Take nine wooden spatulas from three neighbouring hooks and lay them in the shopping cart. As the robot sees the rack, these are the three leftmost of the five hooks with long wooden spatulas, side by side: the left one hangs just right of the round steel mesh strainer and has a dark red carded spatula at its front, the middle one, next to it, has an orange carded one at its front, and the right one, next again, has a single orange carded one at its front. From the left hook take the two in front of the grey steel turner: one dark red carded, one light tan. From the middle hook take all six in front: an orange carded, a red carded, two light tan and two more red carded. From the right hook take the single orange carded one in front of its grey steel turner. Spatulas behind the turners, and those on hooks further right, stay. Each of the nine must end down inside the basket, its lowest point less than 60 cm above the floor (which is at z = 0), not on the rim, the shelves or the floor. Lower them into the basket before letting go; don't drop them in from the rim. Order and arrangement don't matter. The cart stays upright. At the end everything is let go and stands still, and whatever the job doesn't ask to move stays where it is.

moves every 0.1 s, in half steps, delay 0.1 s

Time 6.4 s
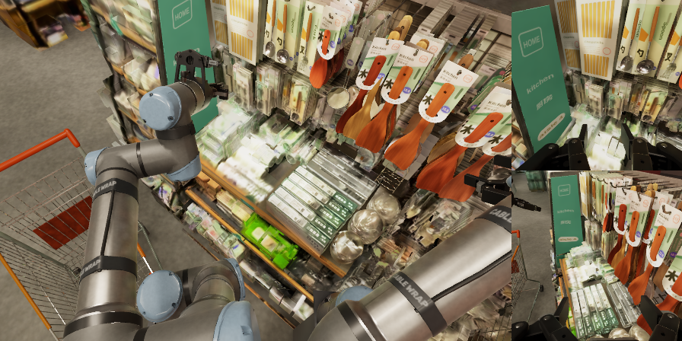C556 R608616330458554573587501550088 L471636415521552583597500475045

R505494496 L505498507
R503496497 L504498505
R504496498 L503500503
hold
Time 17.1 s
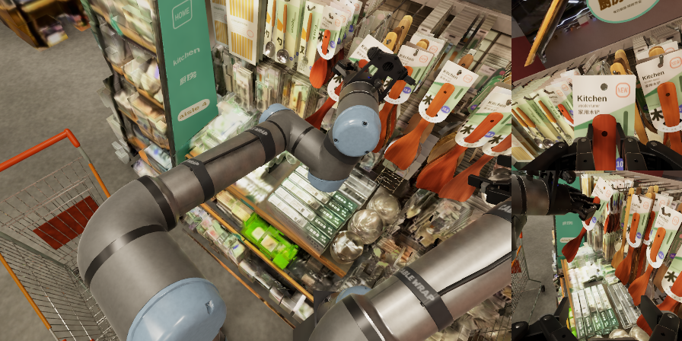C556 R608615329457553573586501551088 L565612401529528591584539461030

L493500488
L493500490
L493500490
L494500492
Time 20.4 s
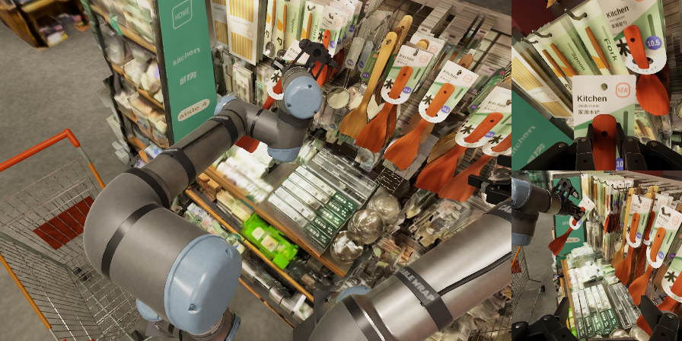C556 R608615329457553573586501551088 L524636433502545589586545475030

L272620608472466512490
L322594578479474507490
L258624585471466508490
L309596562478474505490
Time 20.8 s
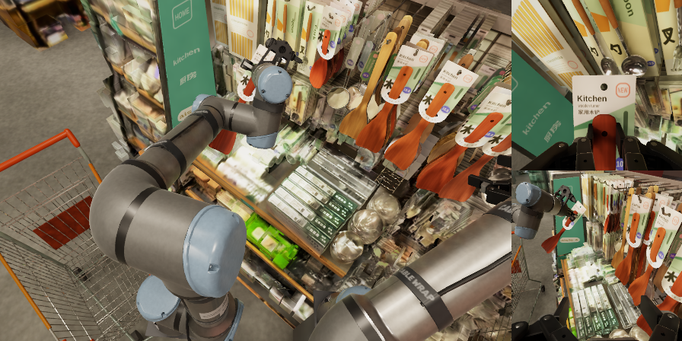C556 R608615329457553573586501551088 L500649445489554584587546482030

L240628563469464504490
L297600543476472504490
L229630537468464501490
L288602523474472500490
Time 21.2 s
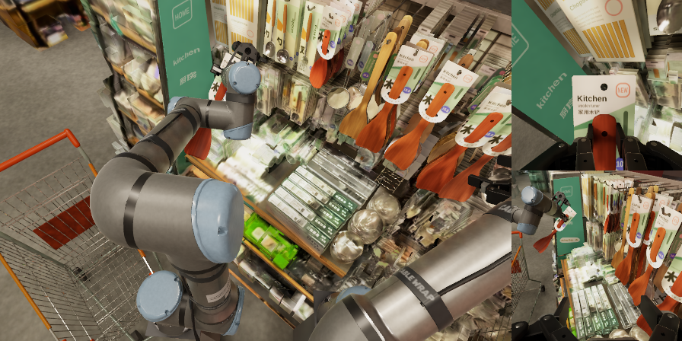C556 R608615329457553573586501551088 L473662453477562575588547488030

L221632508466462497490
L282602499475470498490
L218632476467462494490
L283602475473470494490
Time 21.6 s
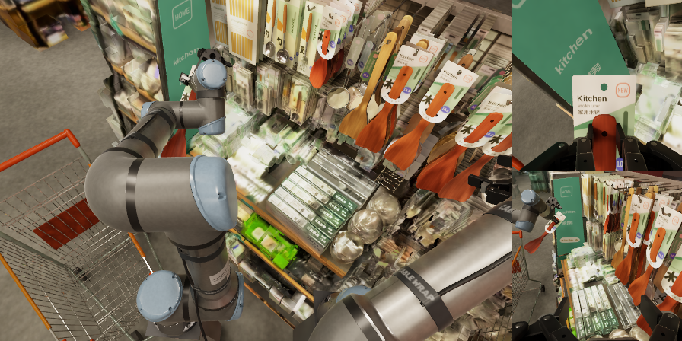C556 R608615329457553573586501551088 L448674455469570565589545494030

L223632446467462490490
L288602451475470491490
L234630415470460485490
L296600430477470488490
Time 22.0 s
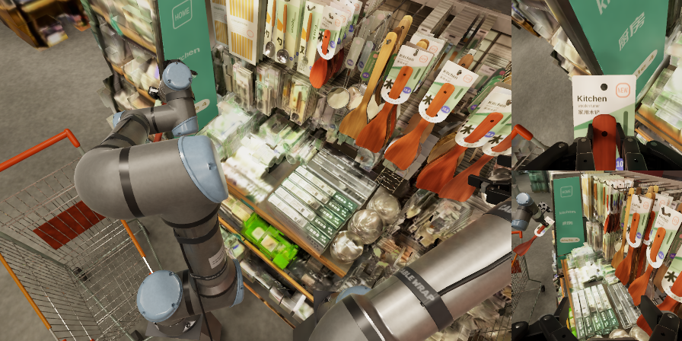C556 R608615329457553573586501551088 L415689451462578549591542503030

L249626389472460481490
L309596409479470485490
L270620367474460479490
L326592393480470484490
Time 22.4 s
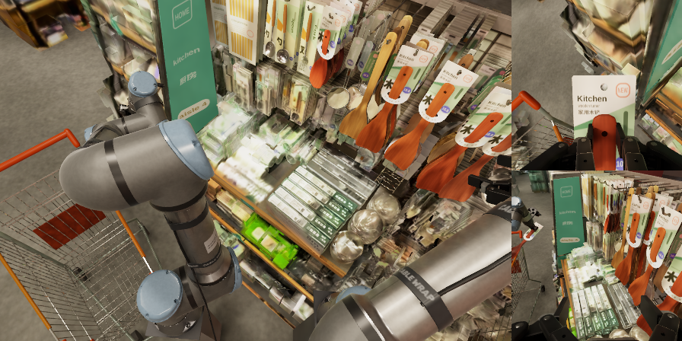C556 R608615329457553573586501551088 L387702440461585535592537512030

L294614348477462477490
L344588379483470481490
L319608336481462476490
L365582371485470480490
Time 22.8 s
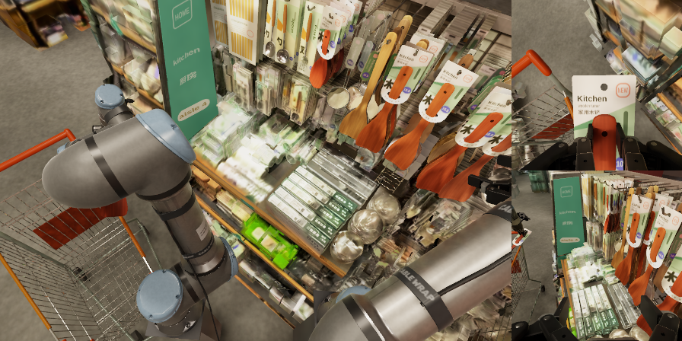C556 R608615329457553573586501551088 L365714425464591522592531522030

L345600329485462474490
L339612295485458469490
L371592329487464475490
L372600302487460471490
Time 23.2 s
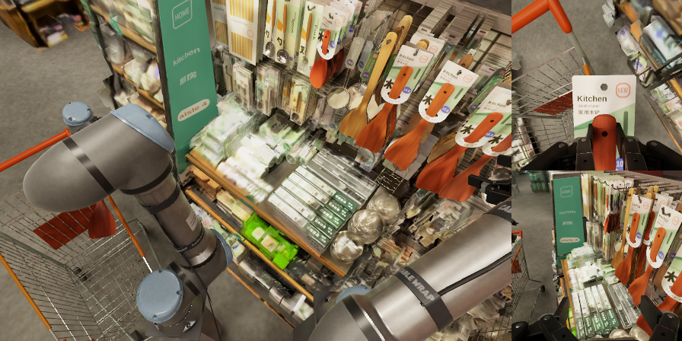C556 R608615329457553573586501551088 L348724409470594513591525533030

L385600290490458467490
L413578331494466475490
L419580319495464472490
L431578318496464471490
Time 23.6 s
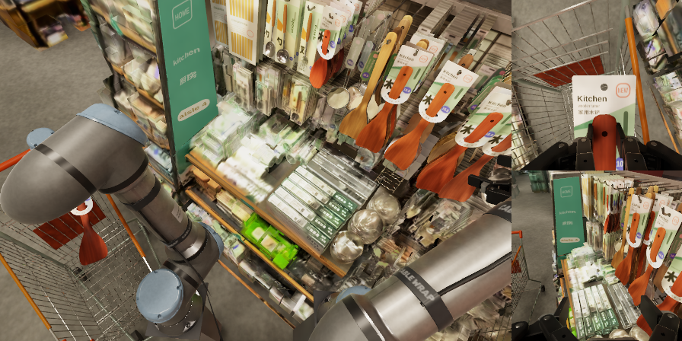C556 R608615329457553573586501551088 L332737383481598503586515548030

L441578314496464471490
L452574320499464472490
L462564340501468476490
L475552369500474480490
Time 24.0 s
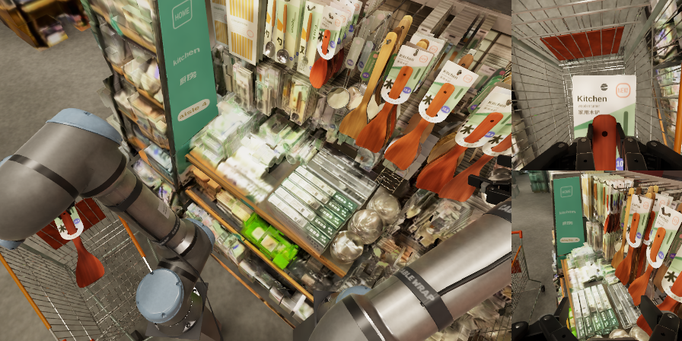C556 R608615329457553573586501551088 L324745361492600500580506560030

L483538405500480485490
L491524439500488489490
L496516465499494494490
L498510481
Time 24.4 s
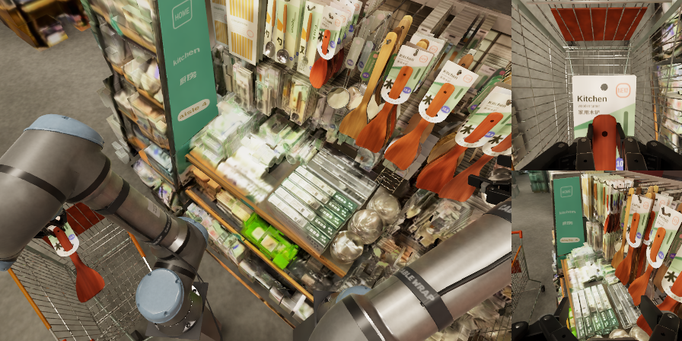C556 R608615329457553573586501551088 L322750349499600500574501567030

L500506489
L499504494
L500504496
hold
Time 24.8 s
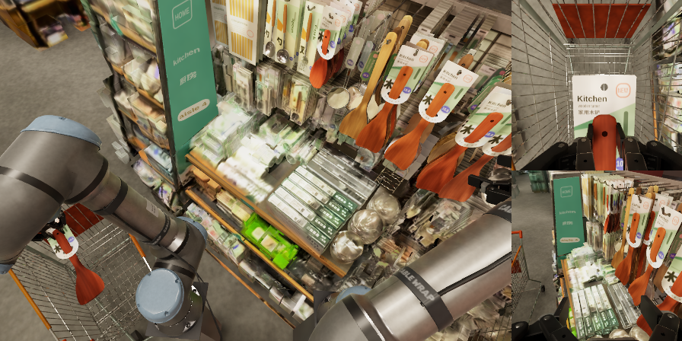C556 R608615329457553573586501551088 L322751347500600500573500568030

hold
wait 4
L494506502
L482526503
L463560505498500501490
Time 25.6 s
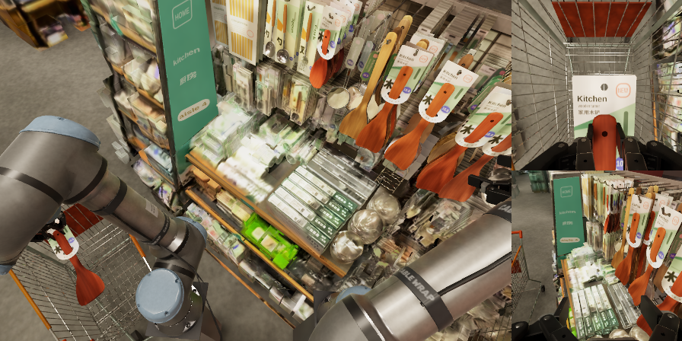C556 R608615329457553573586501551088 L322752347500600500573500568030

L442600507496500500490
L427648507494500501490
L418694507493500499490
L417736505491500499490
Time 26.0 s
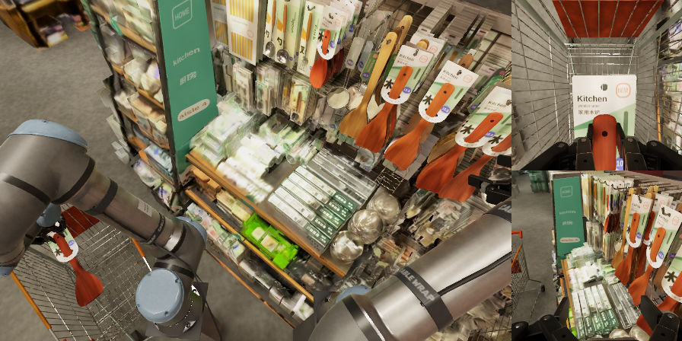C556 R608615329457553573586501551088 L316762347501600498573501568030

L439694504493500499490
L448720500491500499490
L464746496491502499490
L474698496493502499490
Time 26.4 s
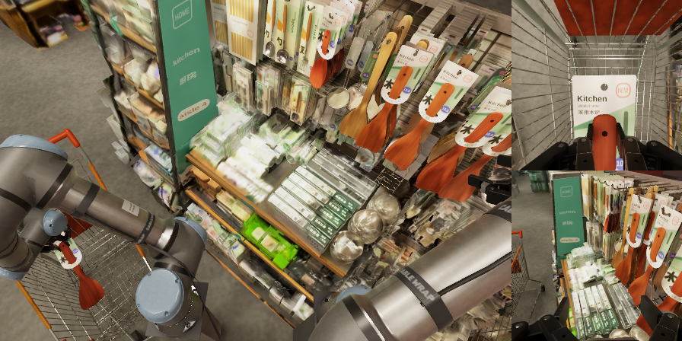C556 R608615329457553573586501551088 L307788348501600495573502568030

L488728492493502499490
L505746487493502499490
L521768482491502499490
L522714484493502499490
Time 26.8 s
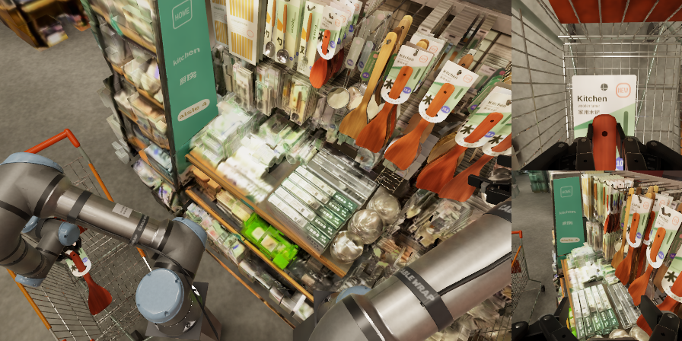C556 R608615329457553573586501551088 L305816347502600492574504567030

L533708481493502499490
L542688480493502499490
L544670481494500501490
L539636484
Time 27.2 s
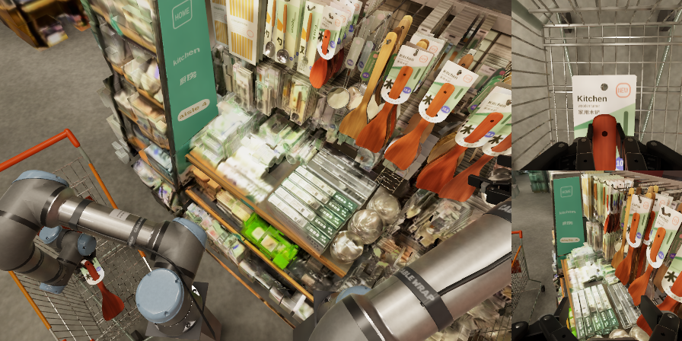C556 R608615329457553573586501551088 L309842344503599489574505567030

L528592490
L517554495
L510528498
L504514500
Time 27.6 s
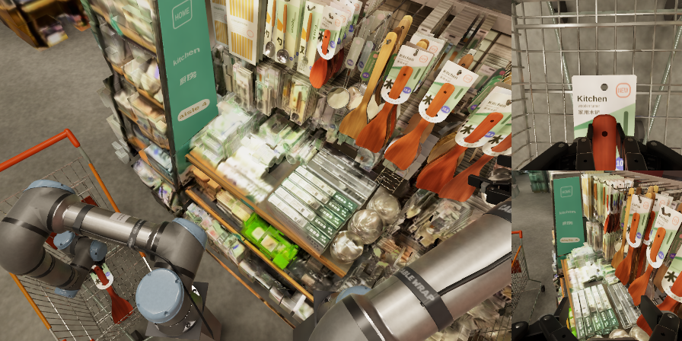C556 R608615329457553573586501551088 L313855342503599487574507567030

L500506500
hold
hold
hold
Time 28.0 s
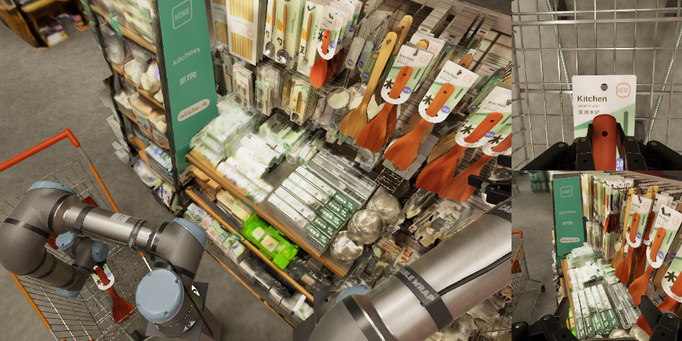C556 R608615329457553573586501551088 L313856342502599487574507567030

hold
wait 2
L500498500500500500514
L500500500500500500514
L500500500500500500514
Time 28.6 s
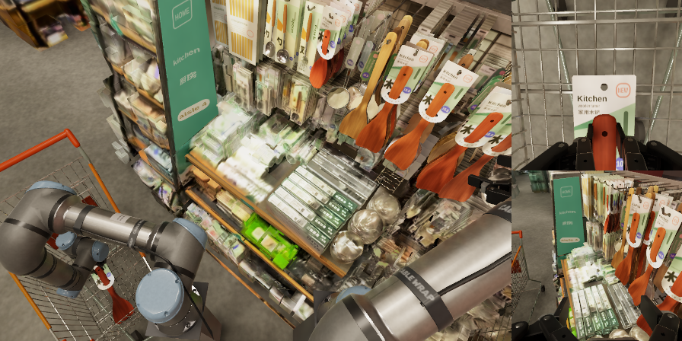C556 R608615329457553573586501551088 L313857342502599487574507567030

L500500500500500500514
L500500500500500500511
hold
hold
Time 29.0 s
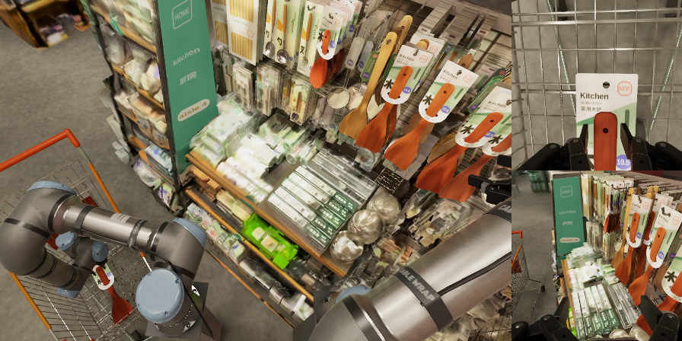C556 R608615329457553573586501551088 L313856342502599487574507567043

L498490501
L491466504
L481426506502500499500
L473380509504500500500
L470332511507500501500
L472288510510500502500
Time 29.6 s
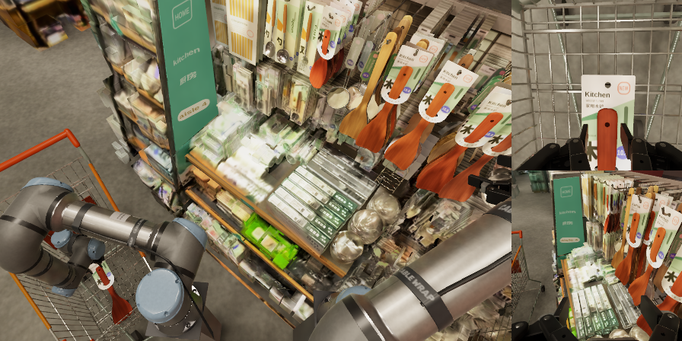C556 R608615329457553573586501551088 L311849343502599488574507567044

L479252507510500502500
L488300503507500501500
L503284501508500503500
L521270498510500502500
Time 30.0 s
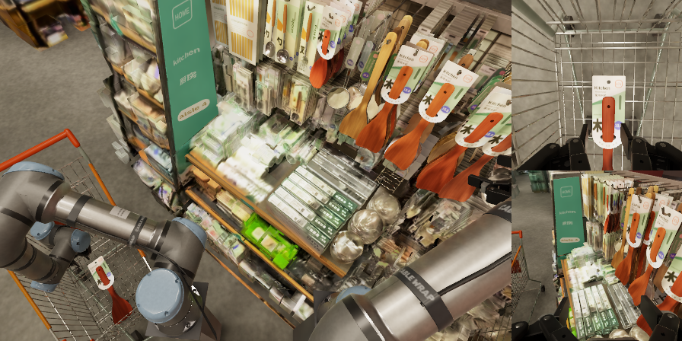C556 R608615329457553573586501551088 L308823344501600491574505567044

L541246494510500502500
L538296492510500502500
L556292489510500502500
L573296487510500502500
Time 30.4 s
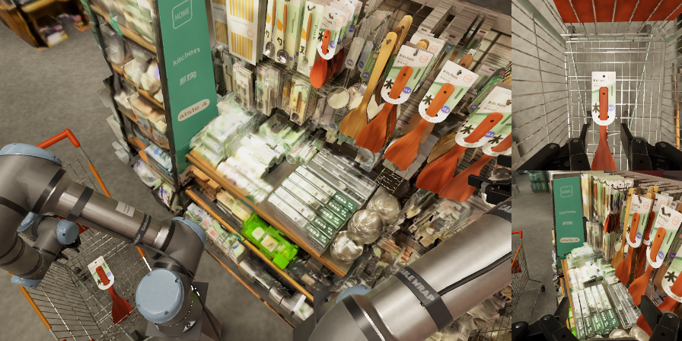C556 R608615329457553573586501551088 L311795344500600495574503567044

L591292483510500502500
L603300482510500502500
L610320482510500502500
L606348483508500503500
